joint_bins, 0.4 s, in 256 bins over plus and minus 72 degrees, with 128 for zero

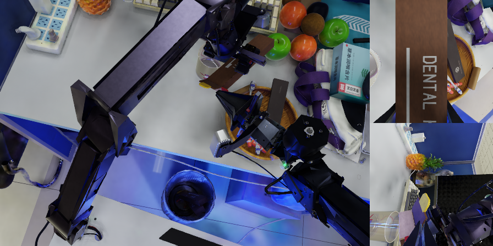R joints 41 98 56 33 -23 -91, 343 84 214, 43 89 -16, 14 11 98, 0. L joints -22 127 133 -75 22 -5, 450 63 176, 14 -48 -87, -36 -84 41, 44. Camera 80 120 755, 32 2 -95, 32 -94 8

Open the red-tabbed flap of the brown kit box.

117 132 133 127 117 126 0 128 128 128 128 128 128 80
